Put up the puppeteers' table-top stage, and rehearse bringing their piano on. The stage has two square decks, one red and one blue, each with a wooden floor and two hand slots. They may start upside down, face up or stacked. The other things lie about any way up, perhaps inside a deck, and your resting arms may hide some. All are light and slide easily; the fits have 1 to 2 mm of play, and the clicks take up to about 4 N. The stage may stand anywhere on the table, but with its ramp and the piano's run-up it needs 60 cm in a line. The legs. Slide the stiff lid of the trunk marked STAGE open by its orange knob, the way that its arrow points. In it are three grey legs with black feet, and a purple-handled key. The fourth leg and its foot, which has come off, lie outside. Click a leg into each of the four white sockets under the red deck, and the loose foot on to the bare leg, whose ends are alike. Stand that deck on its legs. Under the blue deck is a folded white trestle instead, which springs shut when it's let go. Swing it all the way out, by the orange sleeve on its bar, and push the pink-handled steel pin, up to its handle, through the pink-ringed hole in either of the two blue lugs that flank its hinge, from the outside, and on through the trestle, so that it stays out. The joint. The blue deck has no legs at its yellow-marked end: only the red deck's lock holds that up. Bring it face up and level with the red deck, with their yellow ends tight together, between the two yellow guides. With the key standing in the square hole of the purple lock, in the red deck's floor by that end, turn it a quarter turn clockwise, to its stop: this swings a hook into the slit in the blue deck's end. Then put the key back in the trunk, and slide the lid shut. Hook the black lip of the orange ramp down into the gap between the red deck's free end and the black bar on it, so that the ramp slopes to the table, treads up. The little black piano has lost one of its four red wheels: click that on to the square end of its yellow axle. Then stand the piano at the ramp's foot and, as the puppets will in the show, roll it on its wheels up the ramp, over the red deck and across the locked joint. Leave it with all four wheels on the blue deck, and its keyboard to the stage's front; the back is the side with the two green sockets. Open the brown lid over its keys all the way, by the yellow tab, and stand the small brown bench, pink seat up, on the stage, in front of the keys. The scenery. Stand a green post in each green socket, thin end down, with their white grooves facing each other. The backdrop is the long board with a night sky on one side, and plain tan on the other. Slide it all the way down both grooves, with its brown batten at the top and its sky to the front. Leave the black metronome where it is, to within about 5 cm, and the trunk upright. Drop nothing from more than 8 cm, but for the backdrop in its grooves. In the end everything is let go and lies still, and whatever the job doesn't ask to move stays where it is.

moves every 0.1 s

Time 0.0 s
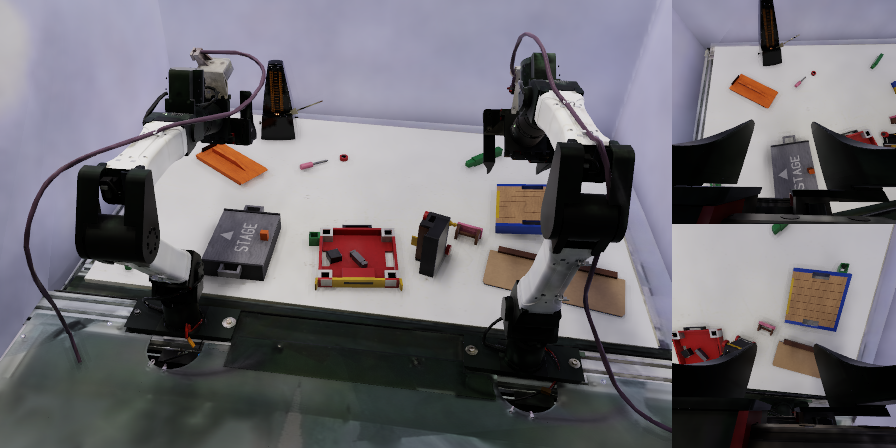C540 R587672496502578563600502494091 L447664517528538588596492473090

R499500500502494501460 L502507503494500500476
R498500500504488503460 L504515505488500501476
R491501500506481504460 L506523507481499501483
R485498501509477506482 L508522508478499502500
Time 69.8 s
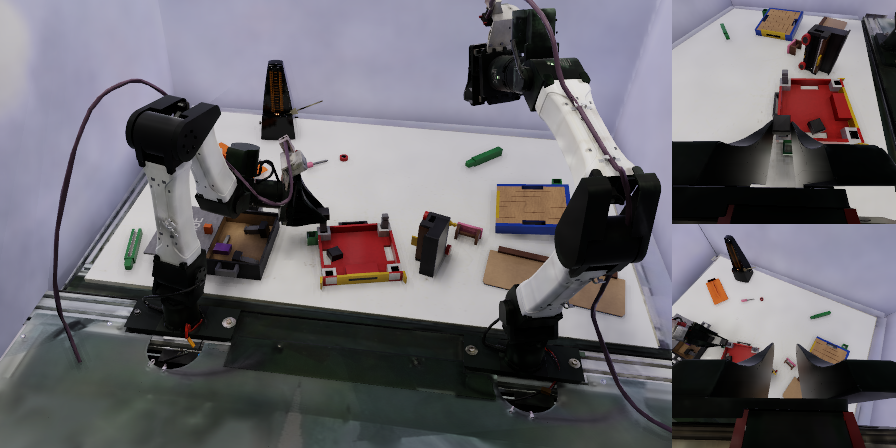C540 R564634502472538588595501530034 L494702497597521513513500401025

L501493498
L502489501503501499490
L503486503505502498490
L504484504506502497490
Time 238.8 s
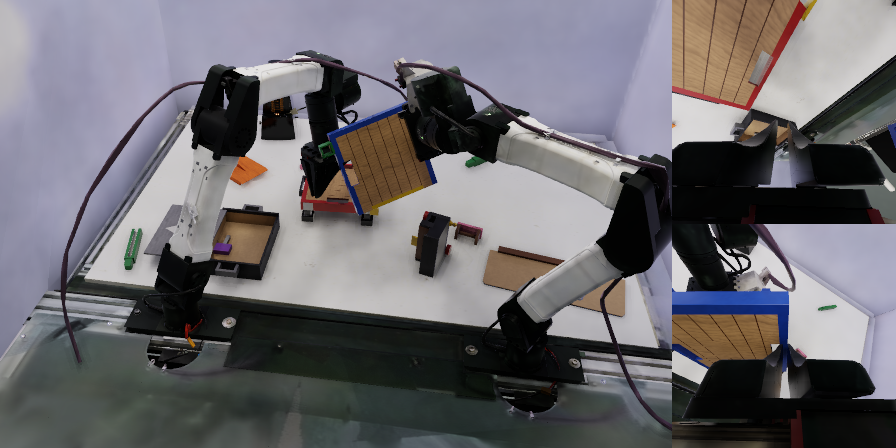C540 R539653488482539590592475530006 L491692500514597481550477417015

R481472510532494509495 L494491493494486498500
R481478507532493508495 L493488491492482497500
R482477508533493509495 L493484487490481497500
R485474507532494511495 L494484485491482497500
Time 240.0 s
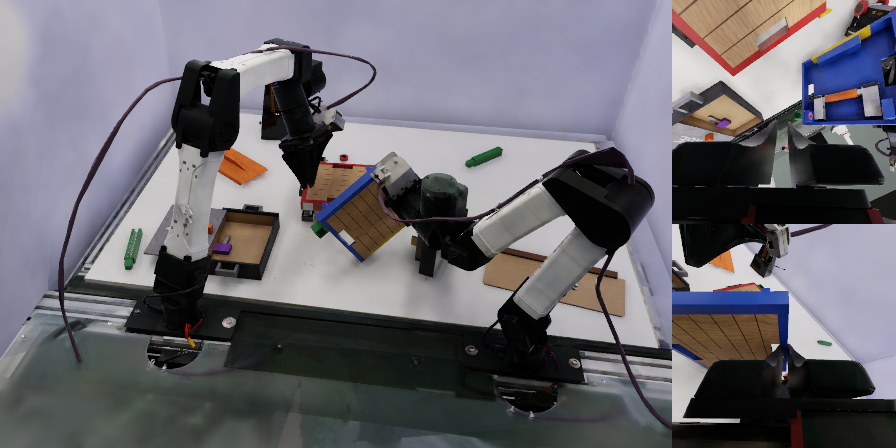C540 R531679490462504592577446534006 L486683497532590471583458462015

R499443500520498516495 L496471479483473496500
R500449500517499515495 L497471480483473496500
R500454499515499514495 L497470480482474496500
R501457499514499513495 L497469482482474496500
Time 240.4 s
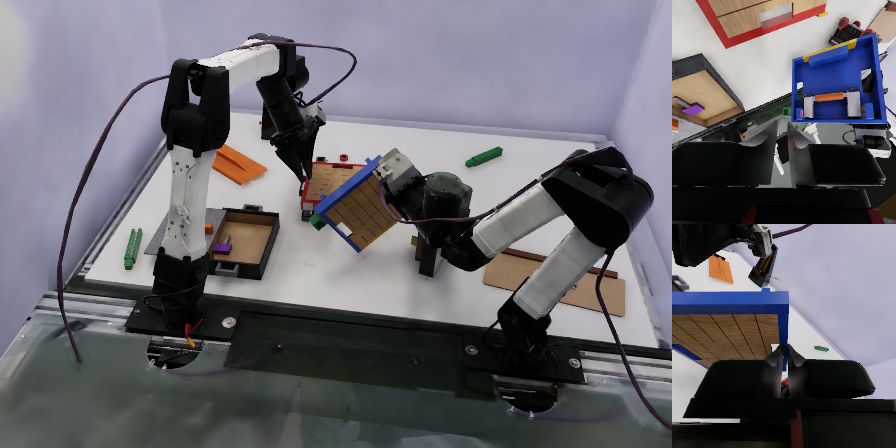C540 R530675490461497592578447532006 L485677495542585468588453489015

R501461499512499513495 L497469482482474496500
R501465499511499512495 L498470482481475496500
R501470498509500510495 L498470483481475496500
R501477499507500508495 L503480483486482496500
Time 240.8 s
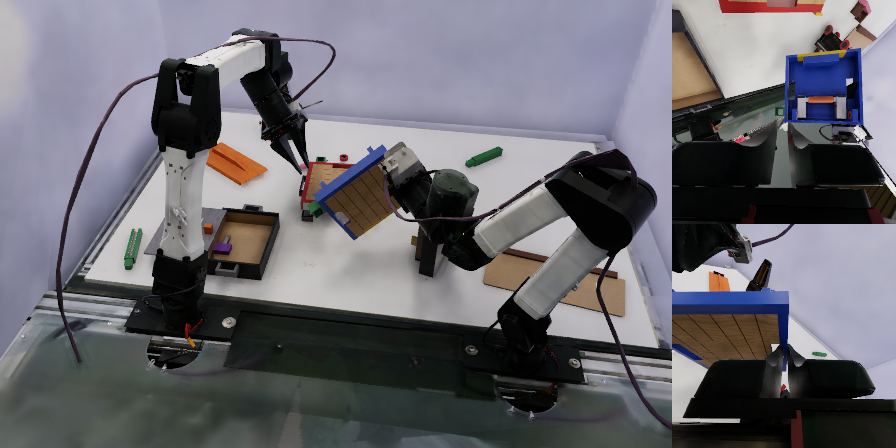C540 R530669490461489591581450529006 L484671493551580467586452516015

R500485499505500506495 L506490483490489497500
R500490499503500504495 L509498484494494497500
R500495500 L509500488497496497500
L510501489499498497500
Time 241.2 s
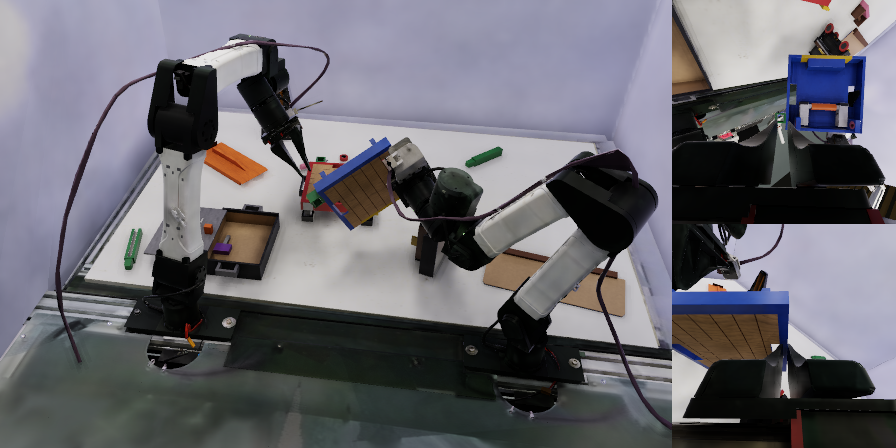C540 R531665490461483591584452527006 L484672490553577465585454526015

R499502500 L510499490500499497500
R499502500 L509499491501499496500
R499502500 L509499491501499496500
R499502500 L506498491501499496500
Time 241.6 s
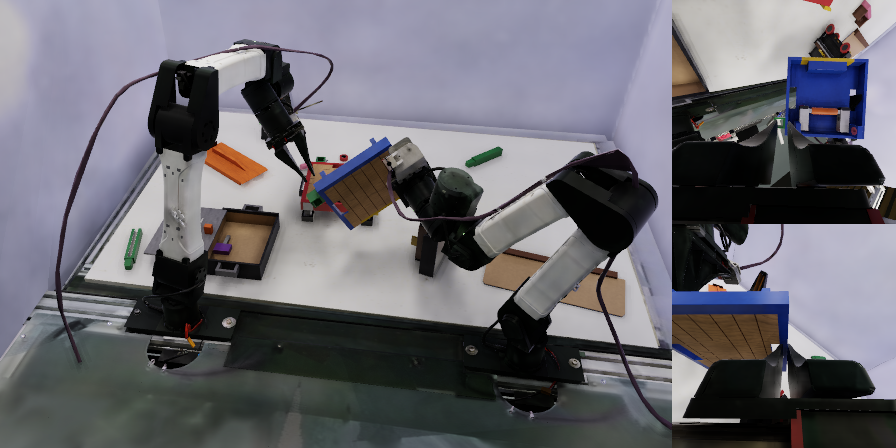C540 R531665490461483591584452527006 L486674490553577465585454526015

R500502500 L505495493501499497500
R500502500 L504493493501499497500
R500502501 L503493493501499497500
R500502501 L503493493501499497500
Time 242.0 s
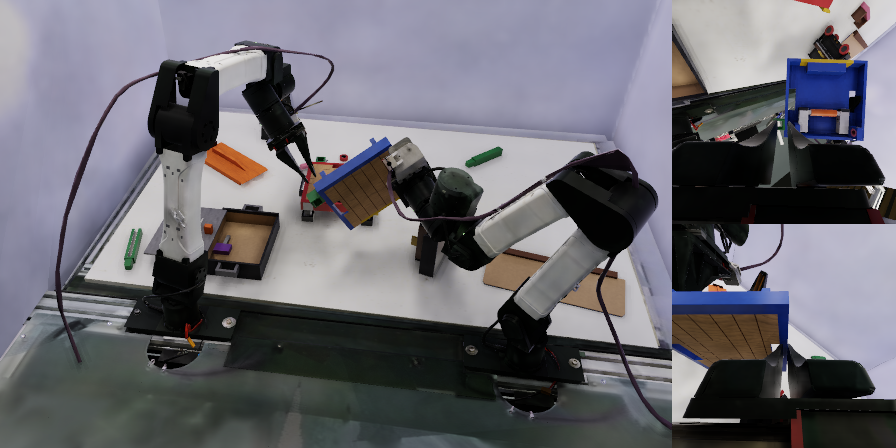C540 R531665490461483591584452527006 L487674490553577465585454526015

R500502501 L502493492501500497500
R500502500 L502493493500500497500
R500502500 L502495495
R500502500 L501499498
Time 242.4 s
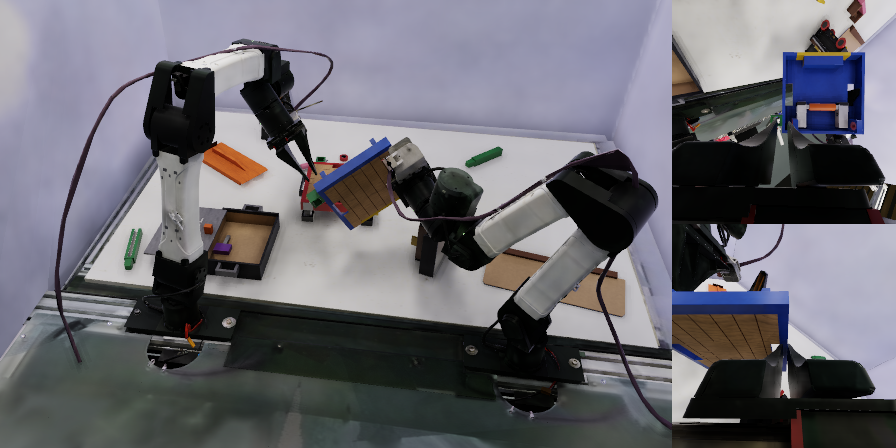C540 R531665490461483591584452527006 L487672488555576466583451526015

hold
hold
hold
hold
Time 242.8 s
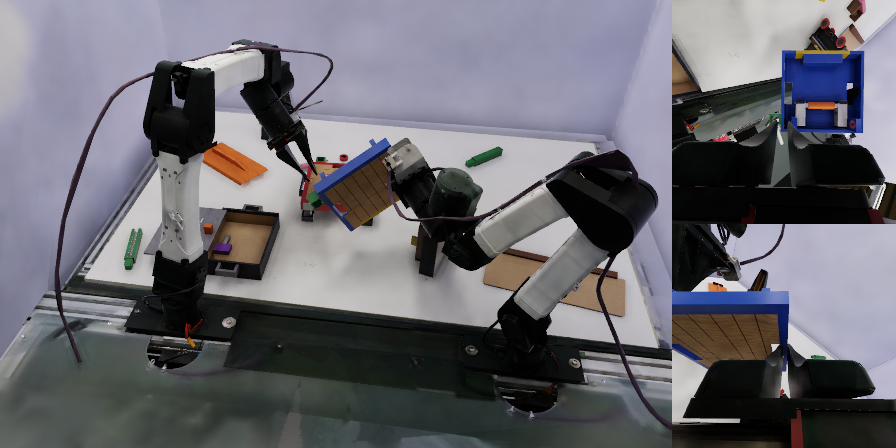C540 R531665490461484591583452527006 L487672488556576466583451526015

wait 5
L502505499
L504509498499501500500
L506511497
L508511498
L510511499
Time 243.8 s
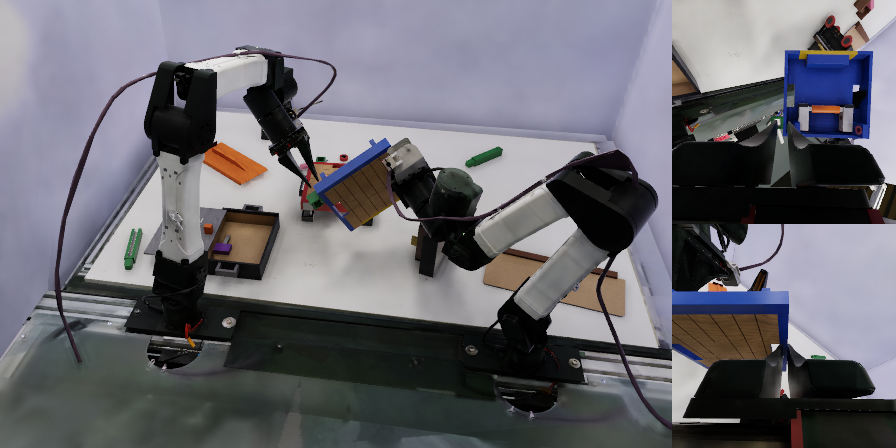C540 R531665490461484591583452527006 L489675486555576464584452526015

L510511499
L510510499
L510510499
L510509499
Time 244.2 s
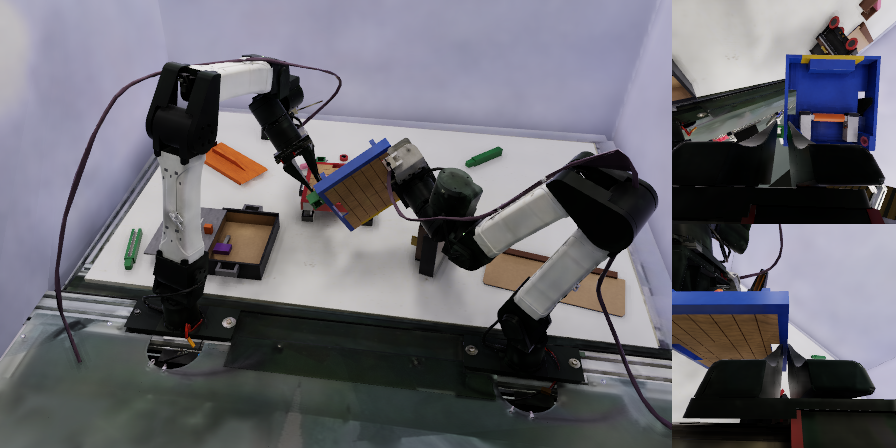C540 R531665490461484591583452527006 L491679485554576463584452526015

L510508499
L510508499
L510507500502499498500
L511507499502499498500
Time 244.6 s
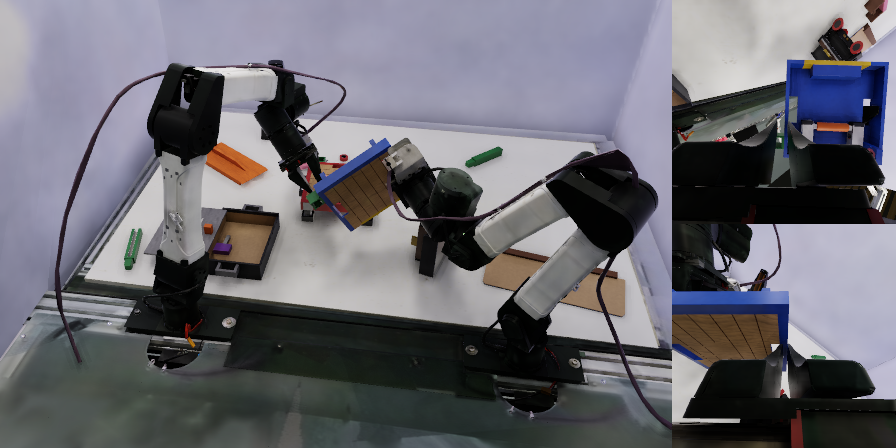C540 R531665490461484591583452527006 L493682483554575463584453526015

L511506499502499498500
L510506499502499498500
L510505498
R500497500 L509503497
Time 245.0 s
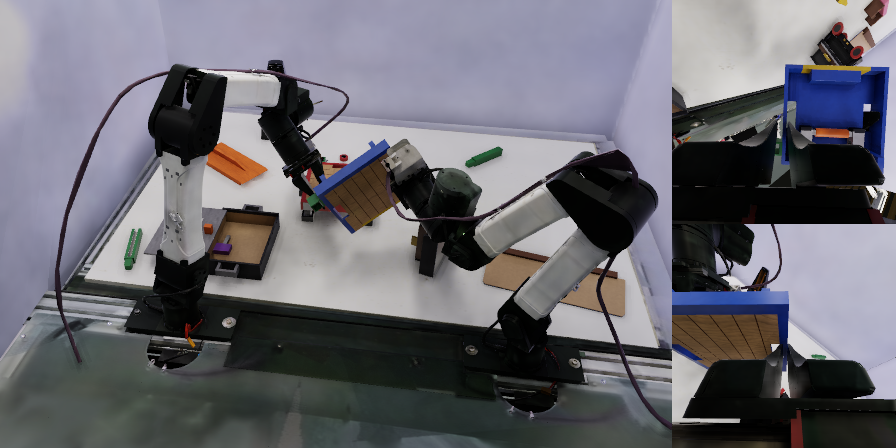C540 R530666490461485591583451528006 L495685483554575463584452527015

R500496500 L509503497
R500497500 L508503500
R500497500 L507504500502499498500
R500497500 L506502501
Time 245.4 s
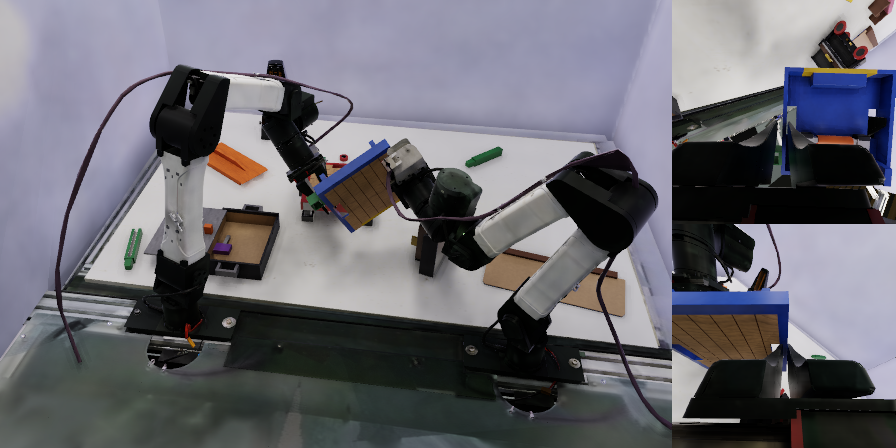C540 R530666490461485591583452528006 L497687481555575463584452527015

R500498500 L505500501
L503498502
L502498502
L502498501
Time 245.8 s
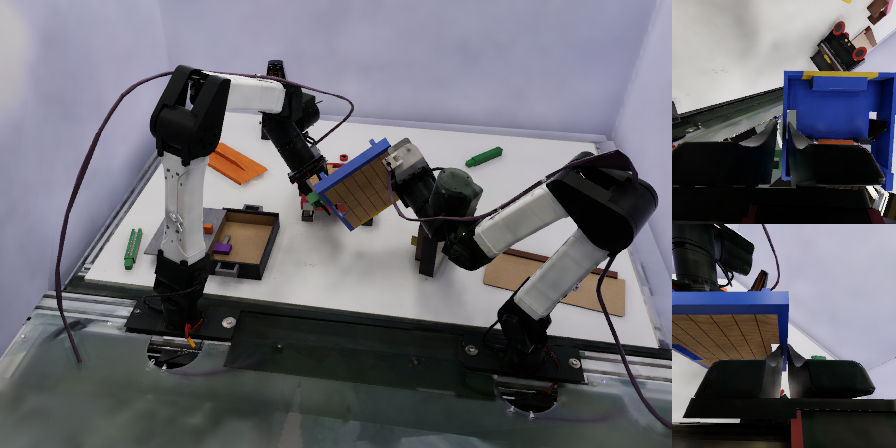C540 R530665490461483591584452527006 L498688481555575463583452527015

L502498501
L501498501
L501497501
L500497501
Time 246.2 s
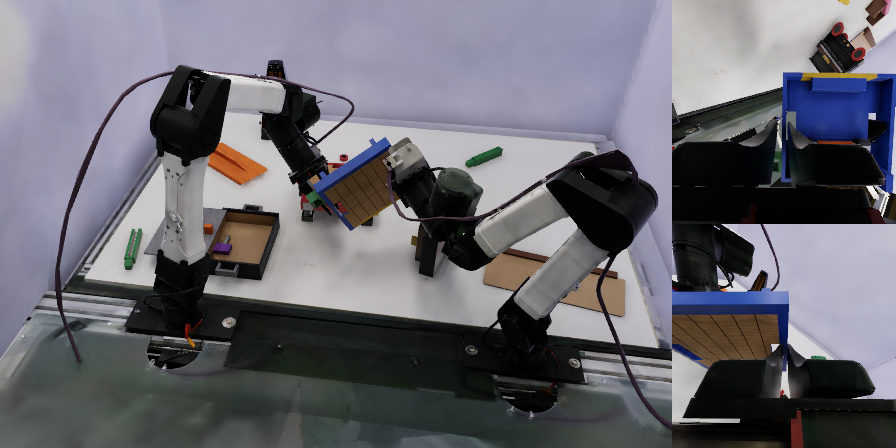C540 R530665490461483591584452527006 L498688482555575464583451527015

L500498500
L500498500
hold
hold
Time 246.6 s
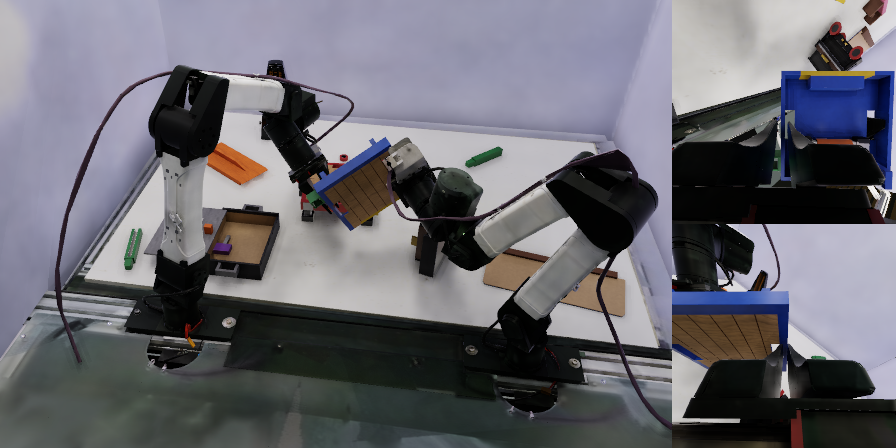C540 R530665490461483591584452527006 L498687482556575464583450526015

hold
hold
L500500500500500501486
L500501500500500501486
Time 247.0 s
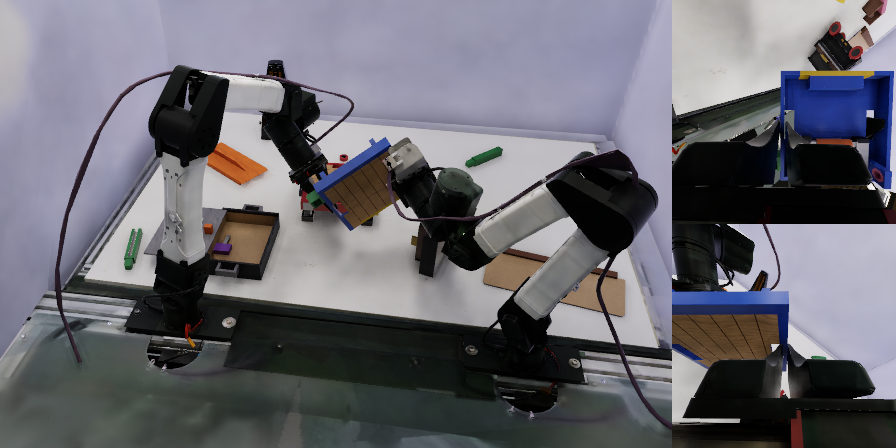C540 R530665490461483590584452527006 L498687482556575464583450527007

L499501500500500501493
L499501500500500501496
hold
L499501500500500501496
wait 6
R500501501500500499514
R500501501500500500509
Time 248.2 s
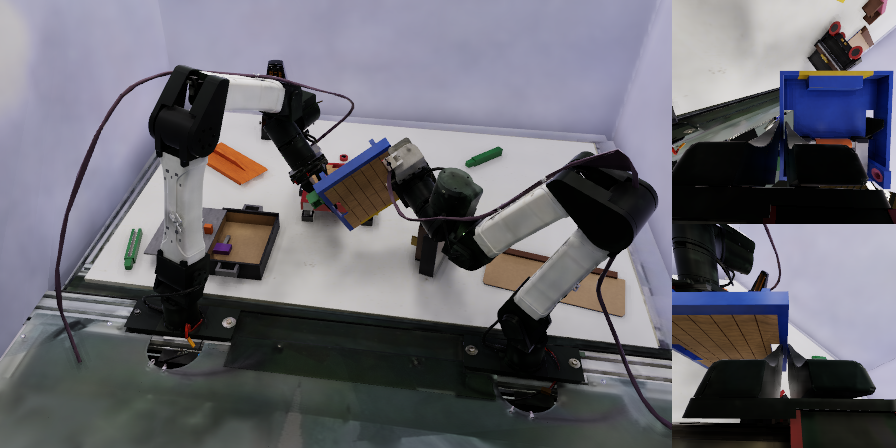C540 R530665490461483590584453527011 L498687482555575465583451526006

R500501500500500500507
R499503500 L501498500
R499503500 L501498500
R500503501 L502498500
R500503500 L501498500
R502504492 L501498500
R504505485 L502498500
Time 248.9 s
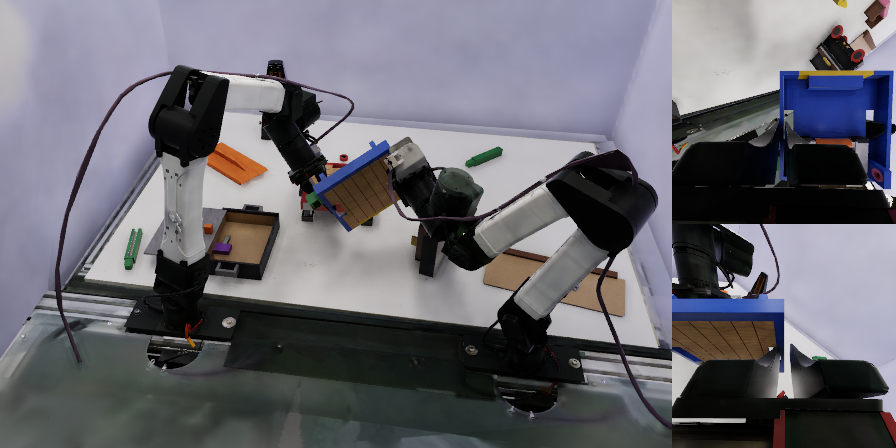C540 R530664489461482590584454527014 L498688482555576465584452526006

R511508473498500499500 L502498500
R516511464497501499500 L502498500
R519517467490506500500 L501498500
R520523476482511499500 L501498500
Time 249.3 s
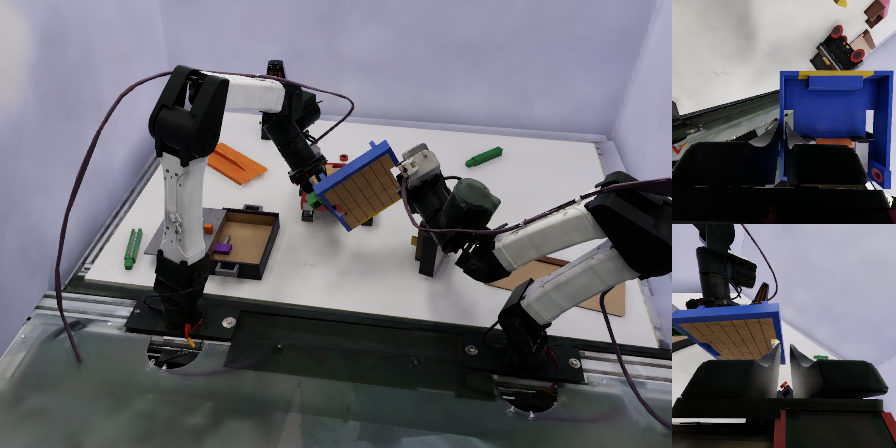C540 R533660479461478589588461528014 L498688482555576465584452526006

R523530486475515498500 L502498499
R527532492472517498500 L502498499
R535527496472518499500 L510491508501500499495
R541528497471517499500 L517483518502500500495
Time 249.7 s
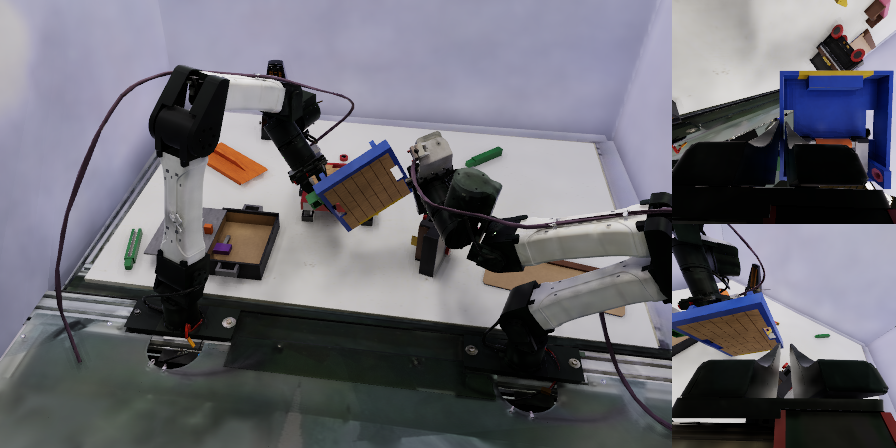C540 R539661476474493596594474524014 L498687482555576465584452526006

R548529497472516497500 L522482524509500502496
R554529497472515497500 L523486525516500505495
R545531496476511495500 L514494515515500507495
R543530494477508495500 L512499518517499509495
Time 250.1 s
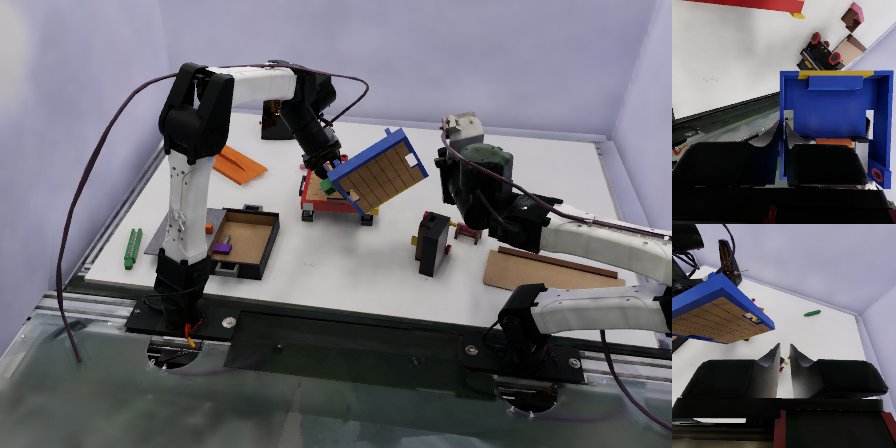C540 R554660477490509599598484511014 L505682487553580471585451520006

R540528493477505496500 L512500524519498510496
R540524494478505497500 L513500528520497509495
R541519493478505499500 L517500531521497509495
R539519492478503501500 L518502533522497510496
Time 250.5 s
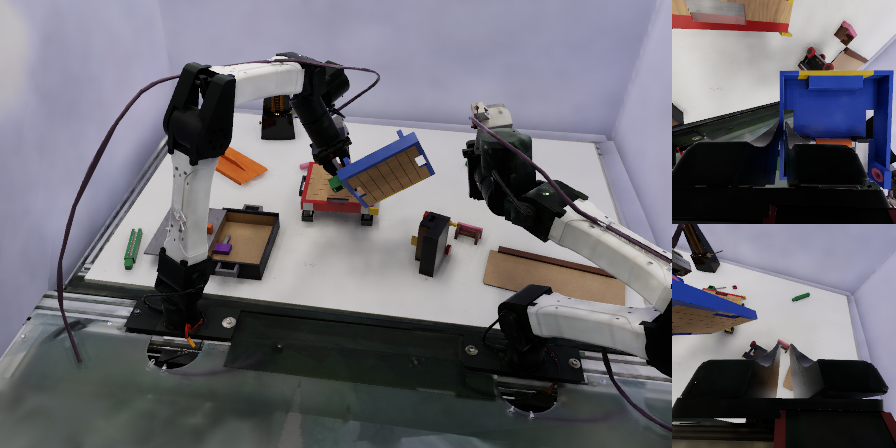C540 R566661477499521598599487504014 L508681490548585480588454514006

R537518491478502501500 L519502536522497509495
R536517491478501503500 L521502539524496509495
R532516490477499504500 L522501541525496509495
R527517492478498504500 L521500541525496508495
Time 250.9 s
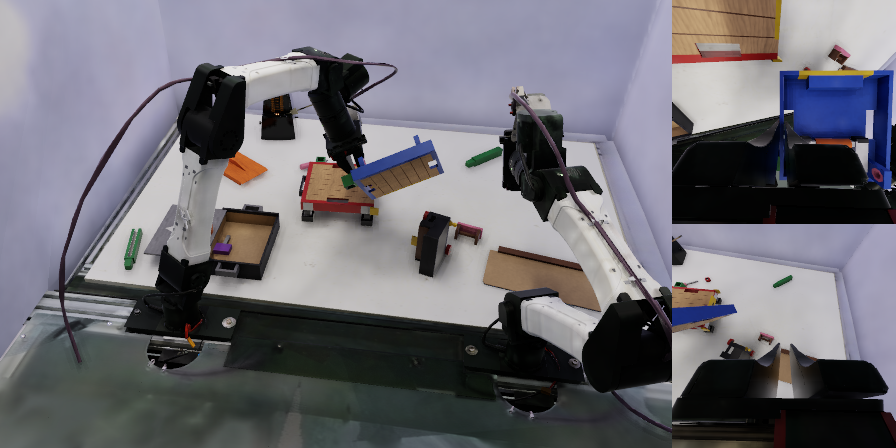C540 R585661477513537592599491490014 L514682496539592495592461505006

R525517492477498506500 L525499545527496508496
R524516492476498507500 L527499548529496509496
R515514492480497506500 L522498544526495507496
R514512491480499508500 L524498546527495507496
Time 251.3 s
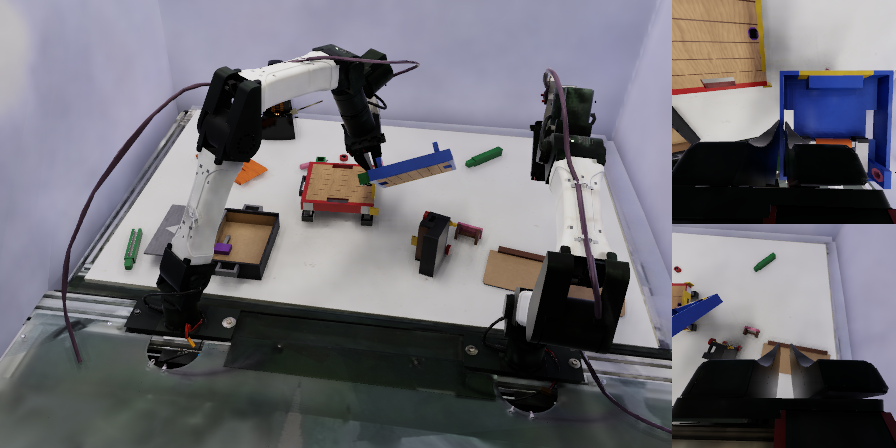C540 R597661478518551584598494483014 L520683503533594509594467498006

R511513490478501509500 L524498548529495508496
R512510489477505511500 L530497555533495508496
R512508489476508511500 L531498556535495509496
R502514486474509512500 L530500555536495510496
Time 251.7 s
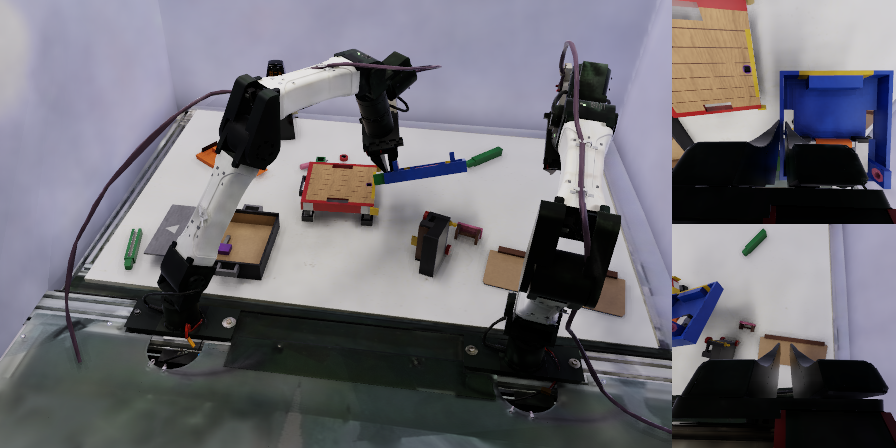C540 R602661480518565574598498479014 L528686511525593525597476493006

R497517483473510513500 L529498556537496509496
R494513480480509510500 L527496556539496509495
R495510480485506506500 L525495556540496508496
R493510480489503504500 L525496555540495507496
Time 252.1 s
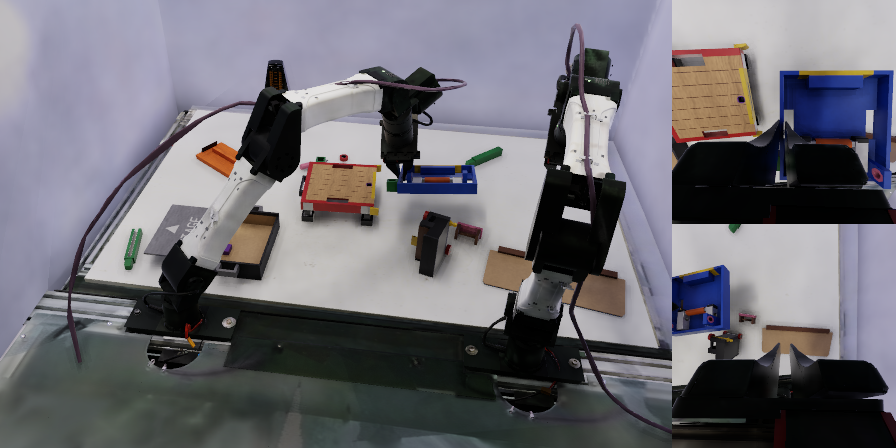C540 R603664480516578561596503472014 L535692519515588545599490486006

R494508483492502503500 L527497555540495506496
R495507487493501502500 L525504552534494503496
R496506488494501502500 L521507548528494500496
R496505489494501502500 L517505543523493497496
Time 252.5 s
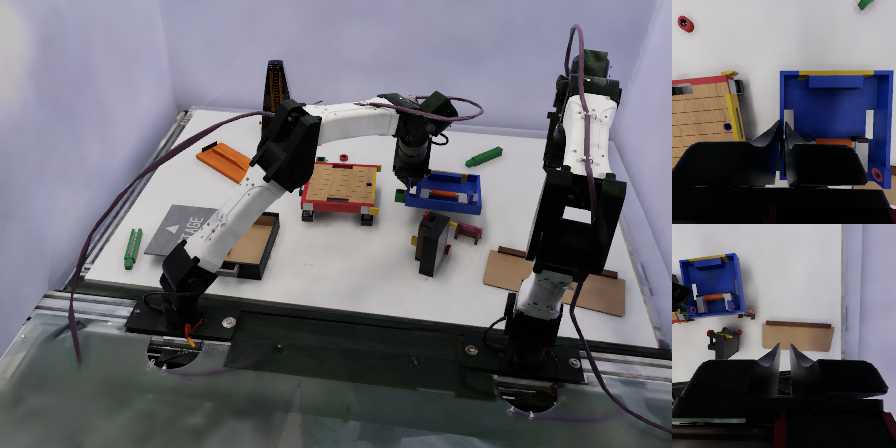C540 R602665477516580558596503471014 L541702526510579560598501482006

R497504492496500501500 L514499539520493496496
R499502495 L510496533518493496496
R499502498 L507496529516493496496
L505494526516493496495
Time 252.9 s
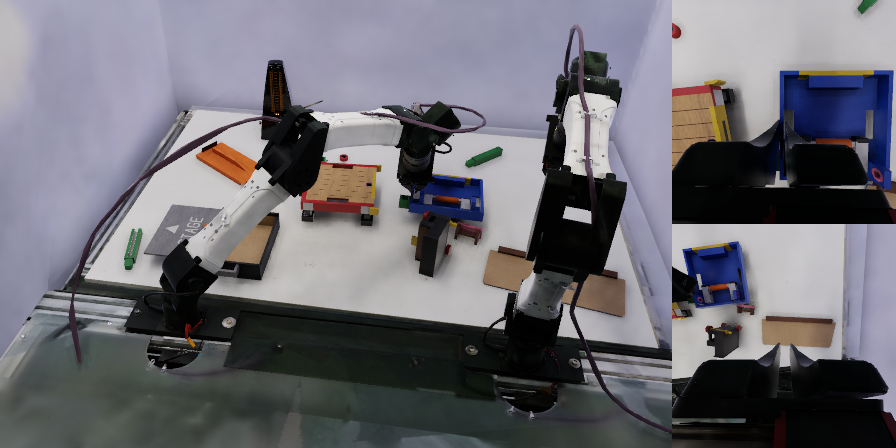C540 R601665475515582555595503470014 L544708529511576564598501482006

L503494525515493496495
L502495523515493497495
L502492523514493497496
L502492523514493497495
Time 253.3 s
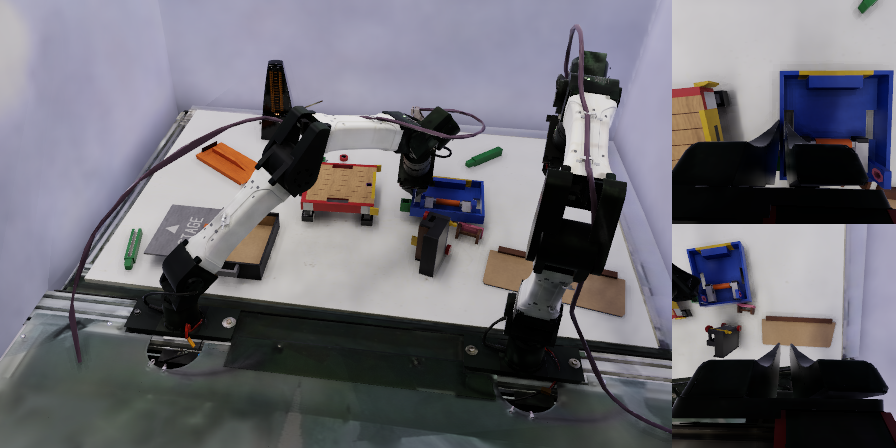C540 R601665475515582555595503470014 L545711530512575565598500482006

L500495522513493498496
L500495521513493498495
L500493521513493499496
L500490521513493498495
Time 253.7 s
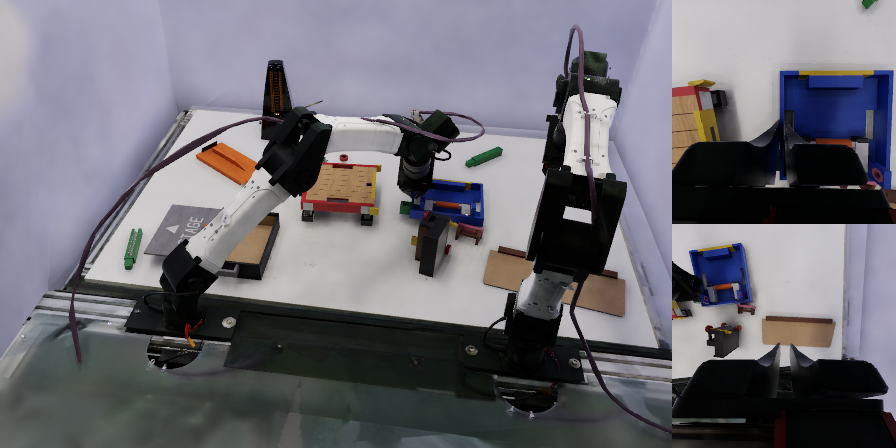C540 R601665475515582555595503470014 L545712530512575564598500482006

L500489522514493498495
L500488521513493498495
L500488521513493498495
L500488519512493499496
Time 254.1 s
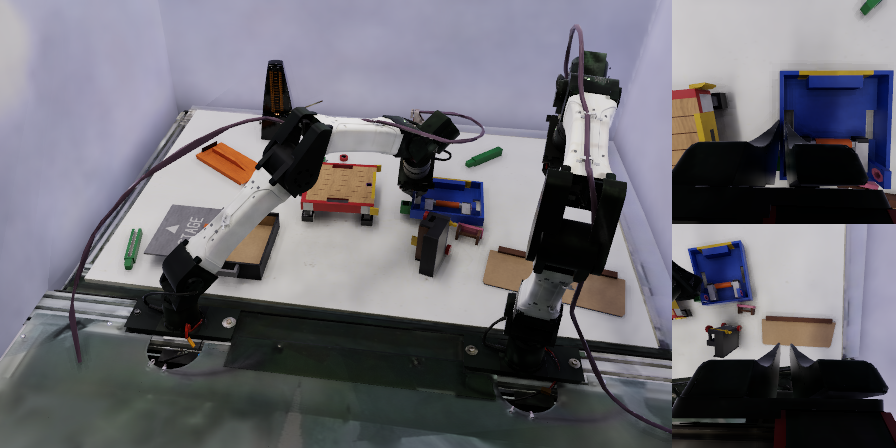C540 R601665475515582555595503470014 L545713531512574566598500482006

L499489517511494499495
L499490514509495499495
L499491511507496499495
L499493507504497500495
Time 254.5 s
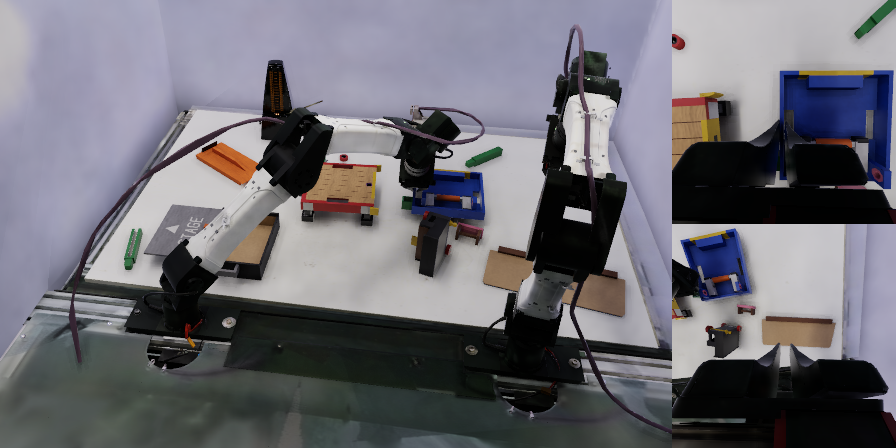C540 R601665475515582555595503470014 L545711535510568573599500487006

L498496503
L498498500
L500498499
L500498499
